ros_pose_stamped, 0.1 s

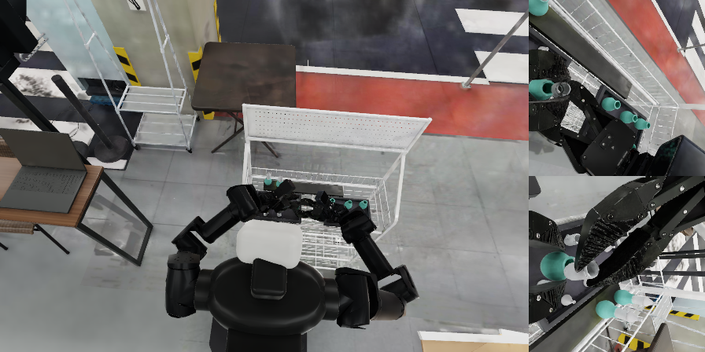R 451 -120 106, 35 74 -58, 90 -43 0, 37. L 452 -124 175, 40 -64 -65, -86 -51 -3, 18. Camera -101 12 1335, 50 2 -87, 7 -100 2
right_pose: {position: {x: 0.4507, y: -0.1198, z: 0.1064}, orientation: {x: -0.750, y: -0.477, z: -0.388, w: 0.244}}
right_gripper: {position: 0.0371}
left_pose: {position: {x: 0.4515, y: -0.1240, z: 0.1749}, orientation: {x: 0.788, y: -0.454, z: 0.367, w: 0.194}}
left_gripper: {position: 0.0181}

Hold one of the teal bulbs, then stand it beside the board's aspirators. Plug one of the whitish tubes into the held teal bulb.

right_pose: {position: {x: 0.4502, y: -0.1226, z: 0.1027}, orientation: {x: -0.753, y: -0.476, z: -0.386, w: 0.241}}
right_gripper: {position: 0.0000}
left_pose: {position: {x: 0.4479, y: -0.1145, z: 0.1739}, orientation: {x: 0.772, y: -0.440, z: 0.407, w: 0.212}}
left_gripper: {position: 0.0000}
